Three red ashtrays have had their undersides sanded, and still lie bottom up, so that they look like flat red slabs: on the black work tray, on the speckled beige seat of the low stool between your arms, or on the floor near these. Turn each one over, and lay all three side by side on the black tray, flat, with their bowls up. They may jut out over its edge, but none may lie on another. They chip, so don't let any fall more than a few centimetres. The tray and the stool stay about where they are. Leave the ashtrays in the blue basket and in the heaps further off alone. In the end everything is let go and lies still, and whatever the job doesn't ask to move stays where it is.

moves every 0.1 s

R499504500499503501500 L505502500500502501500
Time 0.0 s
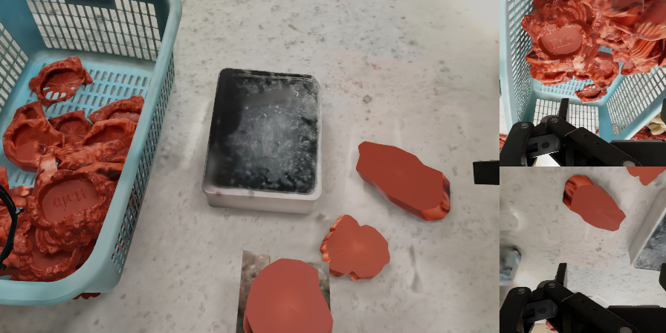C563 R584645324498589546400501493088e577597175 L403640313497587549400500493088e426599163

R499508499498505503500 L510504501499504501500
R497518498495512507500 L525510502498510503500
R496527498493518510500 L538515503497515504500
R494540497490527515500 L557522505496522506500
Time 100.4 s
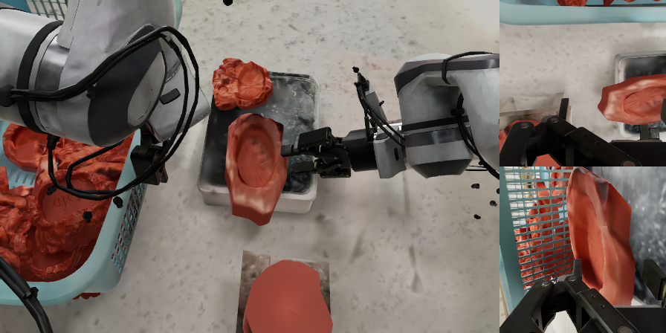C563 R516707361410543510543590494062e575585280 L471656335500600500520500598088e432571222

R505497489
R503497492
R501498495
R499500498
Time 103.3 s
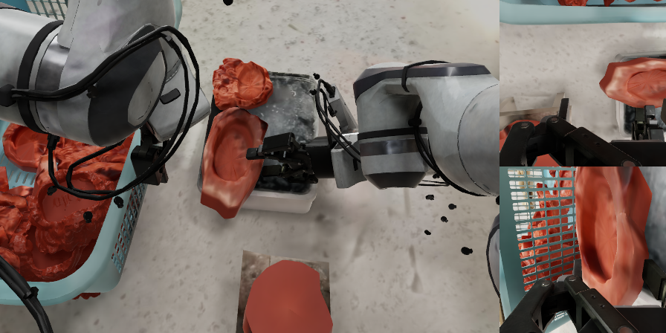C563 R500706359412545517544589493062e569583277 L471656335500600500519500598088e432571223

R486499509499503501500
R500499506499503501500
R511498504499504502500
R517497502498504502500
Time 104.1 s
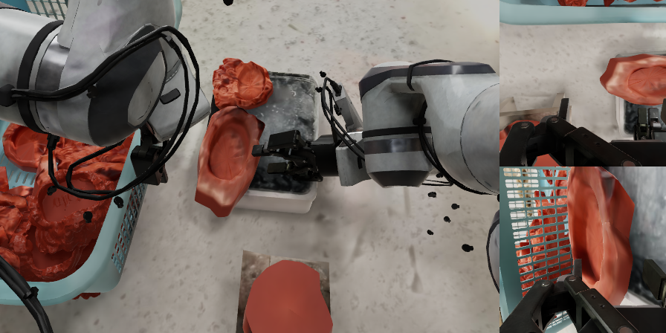C563 R503707361413545519544589491062e569583277 L471656335500600500519500598088e432571223

R502494494
R502494494
R502494494
R502494496
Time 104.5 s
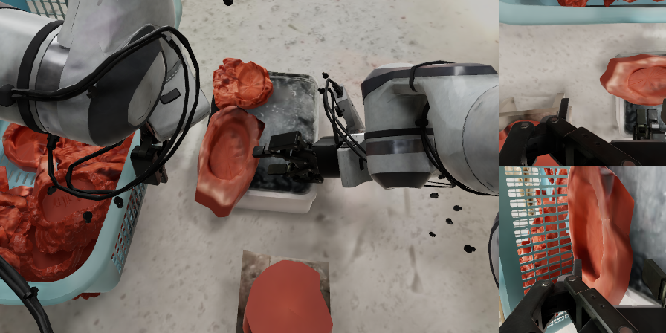C563 R503707360412544519543590491062e569583277 L471656335500600500519500598088e432571223

R501495497
R500496498
R499498499
hold
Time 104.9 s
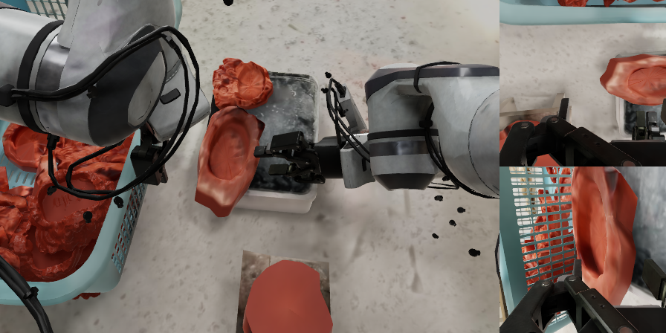C563 R504705360412544519543590491062e570582276 L471656335500600500519500598088e432571223

hold
R500502501
R500502501
R500502501
R500502501
R500502501
R500502501
R500502501
R503501501
R505500501
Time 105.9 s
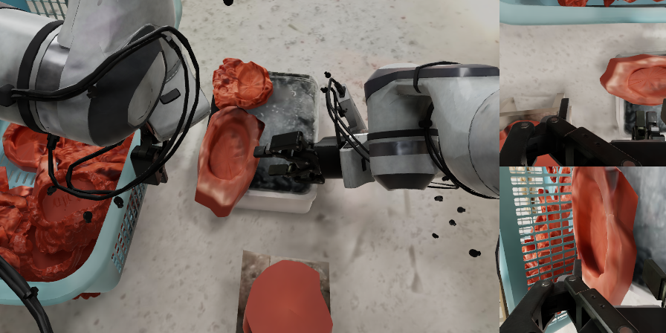C563 R504705359412544519543590490062e570582275 L471656335500600500519500598088e432571223

R511494500 L502501497
R516488499 L505503493
R523480492501499500500 L511506483500499499500
R527473485501498501500 L517509474
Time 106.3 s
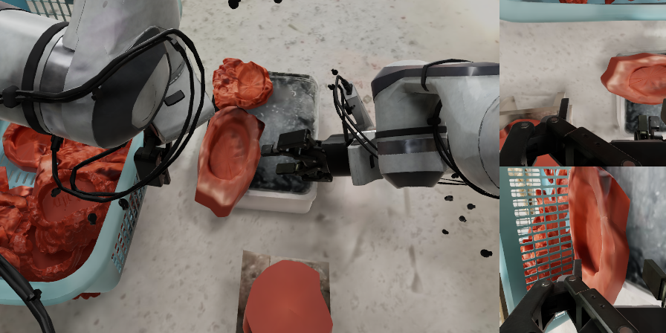C563 R508704359413545518544589490062e571581274 L472656334499600499519501598088e432571222

R530471469501496502515 L526514459500497498495
R531471456501494503515 L532517447501496498495
R529478439501491503523 L537518437501494497494
R528484428500490504511 L538519432502494496500
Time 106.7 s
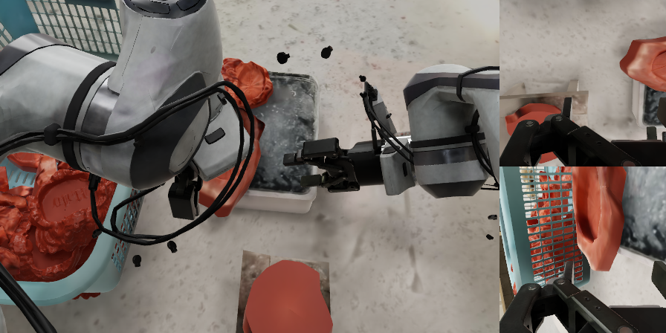C563 R517699348411544511544590493081e574577265 L483661322498600496516504599083e433572217

R527490419501488504512 L538520431503494496500
R526492416502487504500 L537521432504493496500
R526493414503487505500 L535521435504493496500
R526492415504487505500 L533520439503493495500
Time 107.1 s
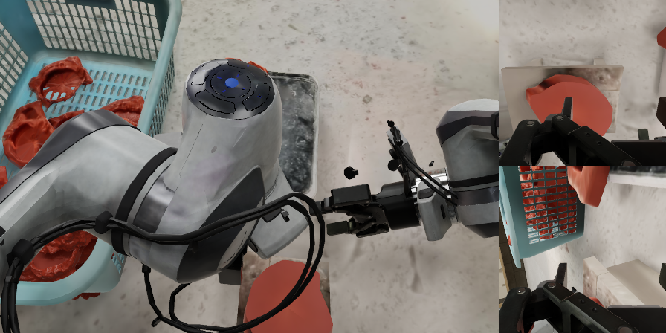C563 R526699324409542497543590496088e577574256 L496666303499600497511503599082e432573207

R525492417504487505500 L527517448503494495500
R525491420505488505500 L522515457503495495500
R521491431505489505500 L514511470503496495500
R518490441505491505500 L510508478502496496500
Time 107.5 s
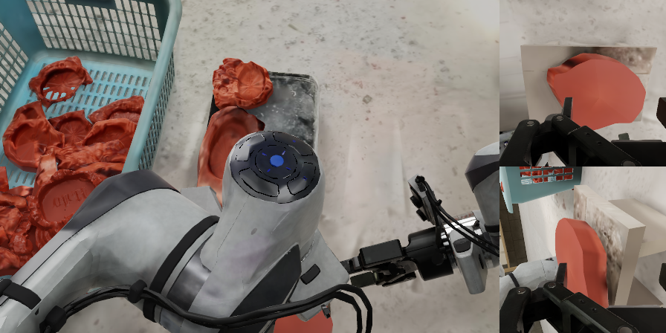C563 R535700300410540484540592502088e578572248 L504670291499600498508502600082e432575201

R512490458505494504500 L504505488502497496500
R507490471505496504500 L502502493502498496500
R503491485505498503500 L500501496502498495500
R501491493505499503500 L500501496502498495500
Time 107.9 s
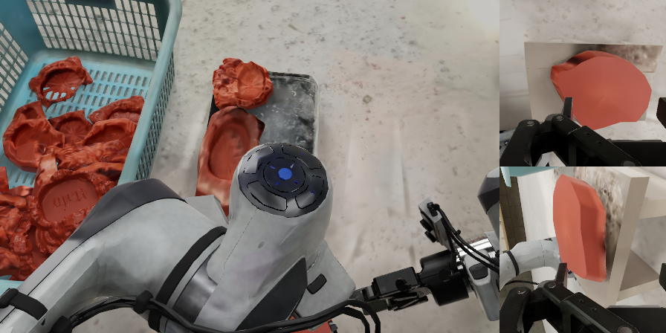C563 R538700291410539480539592504088e579571244 L505671289499600498507502600082e431575200

R500491498505500503500 L500501496502498495500
R500491500504500503500 L499501496502498495500
R500491501504500503500 L498501496502499496500
R500491501504501503500 L497500497
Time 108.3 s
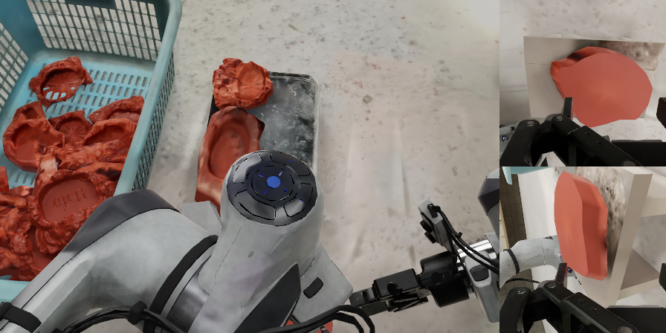C563 R538699290410538479538592505088e579571243 L505672289503600499504501600082e431576198

R500492501504501502500 L497499499
R500494501503501501500 L499498500
R499497500
L501500501
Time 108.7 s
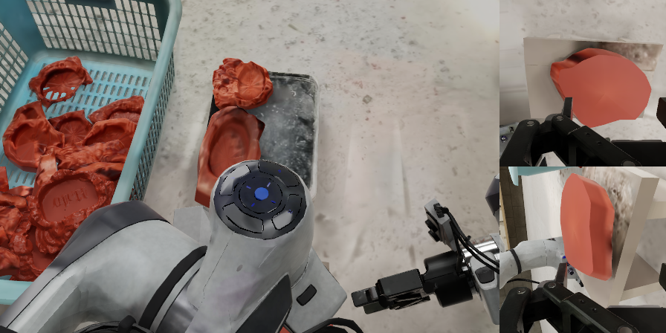C563 R538697291409537481537593507088e578571241 L504671288504600501505499600082e430577195

L502501501
L502502501
L502502500
L502502500
L502502500
L502502500
L502502500
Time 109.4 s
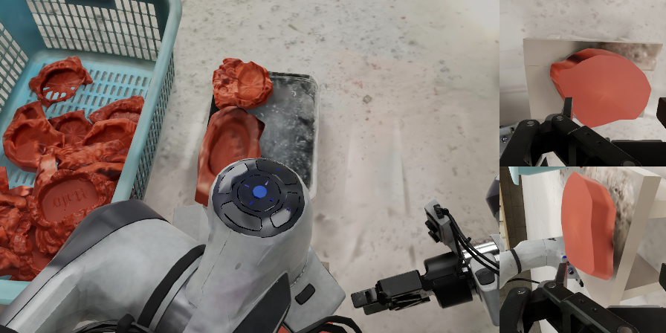C563 R538697290409537481537593508088e578571240 L504671288504600501505499600082e430577195

L502501500
L502501500
L502499501
L503498501
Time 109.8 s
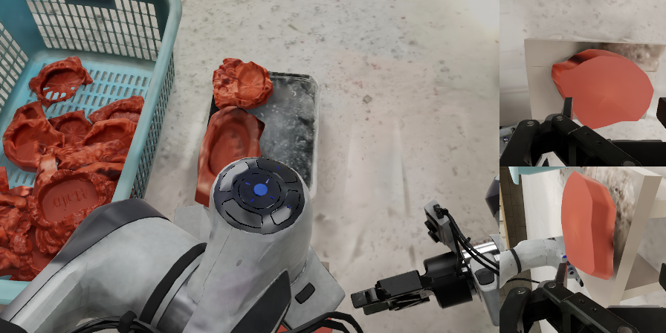C563 R538697290409537481537593508088e578571240 L504672288504600500505500600082e430576196

R500502501 L503497501
R500502502 L502498501
R501501502 L501499501
R500501501
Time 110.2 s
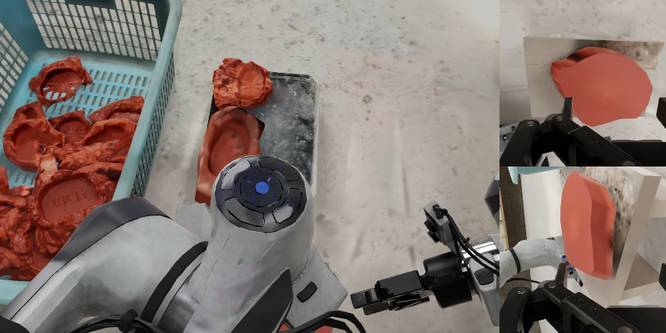C563 R538697290409538481537593508088e578571240 L505671288504600500506500600082e430576196

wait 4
R500499502
R500499502
R498502502 L495507501
R495504501 L490515501
R488508499 L478535503500500499500
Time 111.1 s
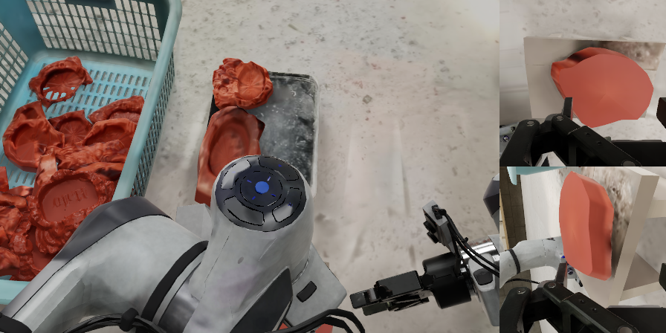C563 R537698290409538481537593507088e578571241 L504673288504600499505500600082e430576197

R482511497 L467554504
R479511495 L464566503500500497500
R477510492 L465570501500500497500
R479507491 L476564498
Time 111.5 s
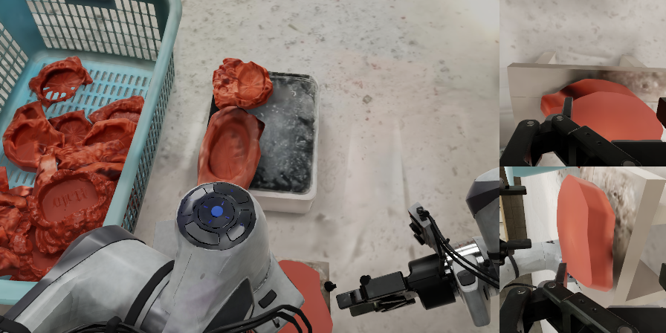C563 R532700290409537481537593506088e578571244 L496690290505600500505500600082e431575200

R480504492 L487557497
R485502493 L499544496500501498500
R488501494 L507534495
R492501494 L516522494499501494500
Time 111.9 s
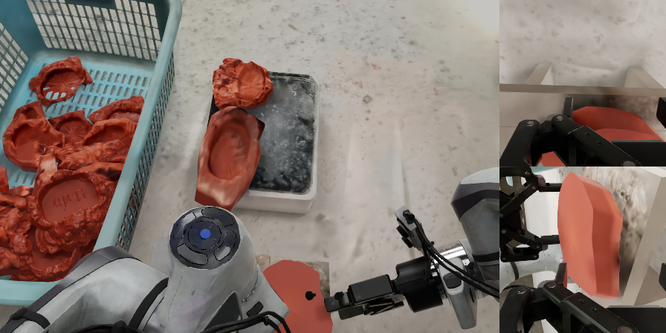C563 R528701289409537480537593506088e577571244 L495703290507600499505500600082e432573209

R495500495 L521513494499500490500
R497500495 L524506495499500488500
R497500495 L524502495500500487500
R497500495 L520500496500500490500
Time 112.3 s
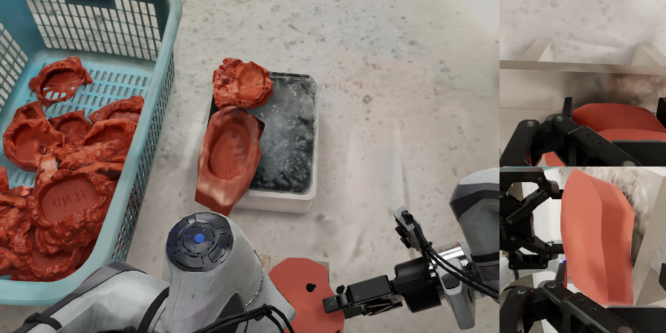C563 R528701289409537480537593506088e577571244 L502705289518598498505501600082e433572214

R497500495 L517500497501501493500
R498499496 L512501498501501497500
R499498497 L510501499
R500497499 L507500499
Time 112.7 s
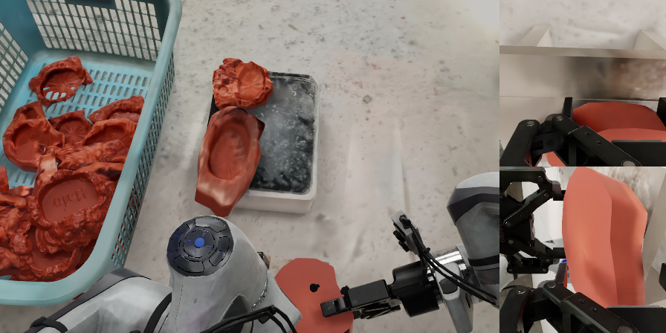C563 R527702288409537480536593507088e577571244 L506705289521598498506501600082e433572216

R501497500 L505500500
R501497501 L503500499
R501498501 L502501499
hold
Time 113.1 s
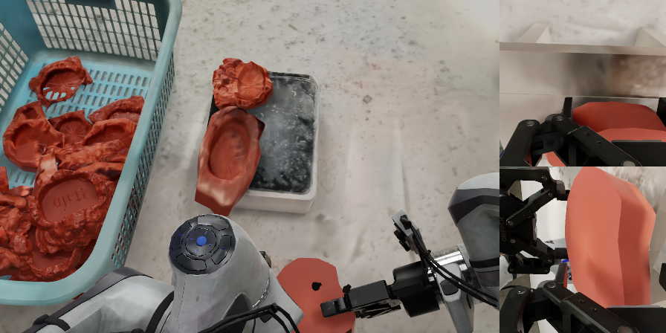C563 R527701288409538481537593508088e576571242 L506705289522598498506501600082e433572217

hold
hold
hold
hold
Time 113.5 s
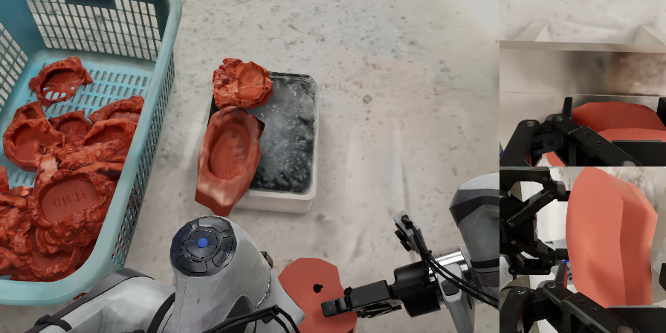C563 R527701288409538482537593508088e576571241 L507705289522598499506500600082e433572217

hold
hold
hold
L498500499
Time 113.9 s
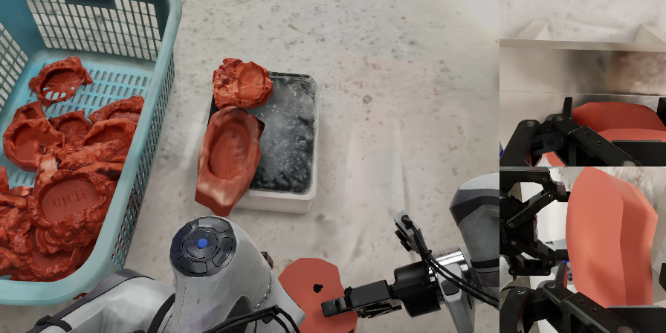C563 R527701288409538482537593508088e576571241 L507705289522597499506500600082e433572217

R499500500 L499500499
R498500500 L500500499
R497500500 L503500499
R497500500 L505500499
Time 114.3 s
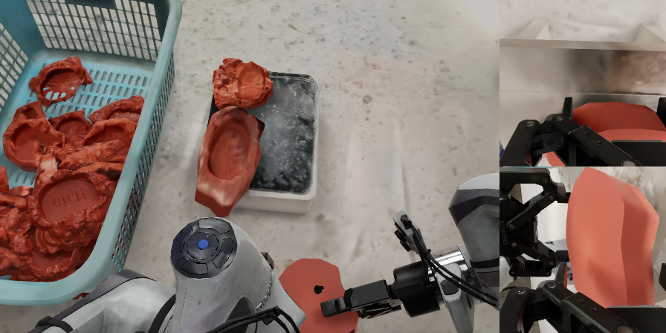C563 R527701288409538482537593507088e576571241 L507705288522597499506500600082e433572217

R498498500 L506500499
R498495500 L506500500
R499487500 L505500501
R499480500 L504500501
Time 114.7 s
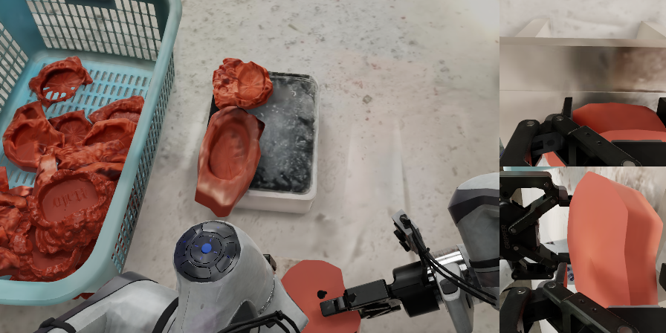C563 R527700288409537482537593506088e576571240 L508705288522597499507499600082e433572217

R499473500 L504499501
R500470499 L503499502
R500473496501499500495 L503498502
R499478493501499499495 L503498502
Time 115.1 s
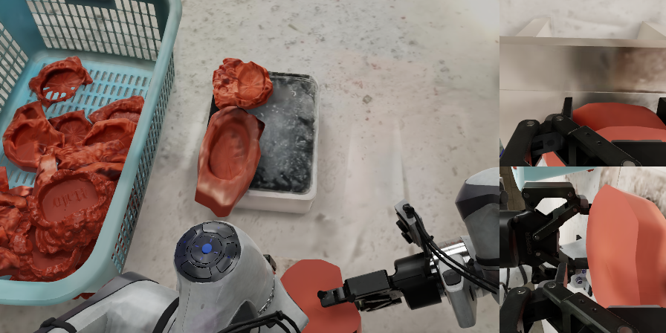C563 R526694290409537483537593506086e575571233 L508705288522598499506500600082e434572217

R498483491501498499480 L501496502
R497486489501497500485 L499493502
R498488489500497500469 L492482503499500500505
R500489490500496500483 L485472503500500500505
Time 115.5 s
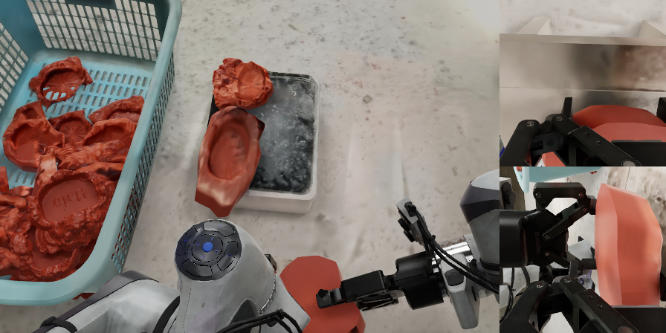C563 R525691290409538485537593506061e574571227 L508705288522597498506501600085e433572216

R502490492500497500466 L478452504500500500506
R504490492500496500481 L474434505
R506491492500496500466 L471420508503502501500
R507491492500496500478 L469413512505504503500
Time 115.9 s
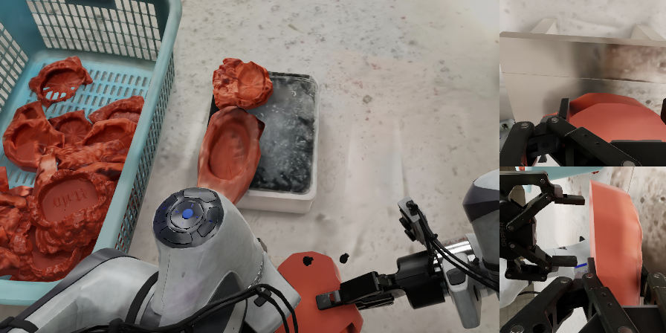C563 R525690290409537484537593506037e574571226 L504690290523597496505503600088e429573207

R507491493500497500466 L467417526505506508500
R507490494500497500466 L464426539505508512500
R507490494500497500464 L464438551504509516500
R506490494500497500490 L467446558502509517500
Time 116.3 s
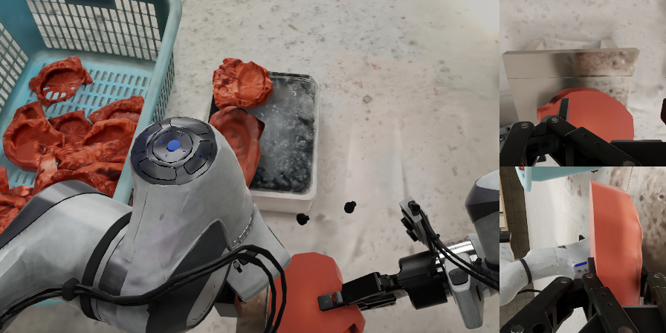C563 R526690289409538484537593506037e574571225 L496668300512599501512498599088e427575199

R505491494500497500490 L474459550500508515500
R505491494500497500490e495501492 L481471541499508511500
R505492494500497500490e495501493 L488485526498506507500
R505492494500497500490 L490493514497505505500
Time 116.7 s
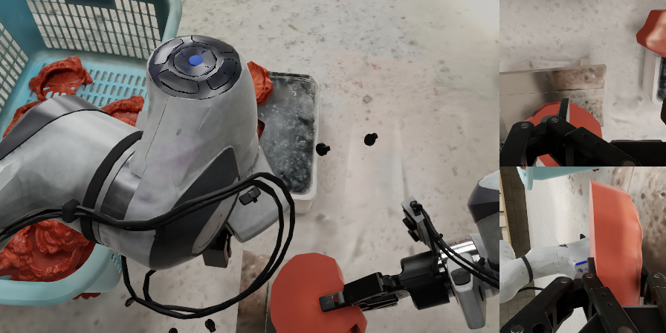C563 R527689289409537483537593506037e573571224 L492660311503600502516498599088e430573207

R504493496 L490497505498504504500
R502495498 L489496502499504503500
R500497500 L488496501499503503500
L488495501499503503500
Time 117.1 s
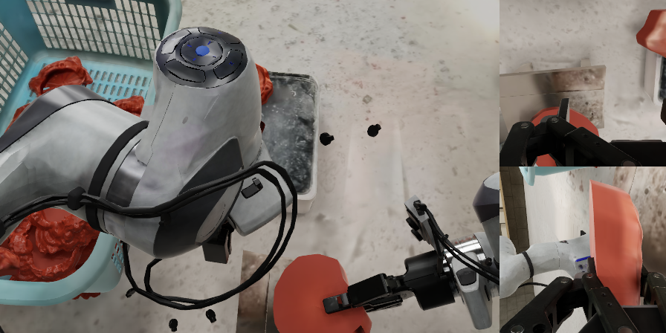C563 R527687288409538482537593507037e572572222 L492660312502600500518500598088e430573209

L489495501500502503500
L492496502
L495498501
L498499499
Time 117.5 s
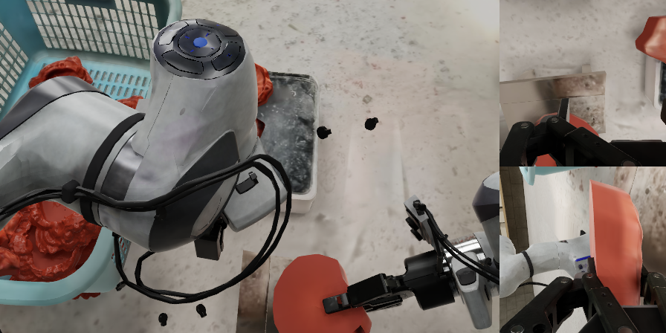C563 R527687288409538482537593507037e572572222 L490659312500600500520500598088e430573209

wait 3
R501497501 L496499503
R501492501 L493499507
R503483506504498501490 L485497518
R505476511509497501490 L478496528
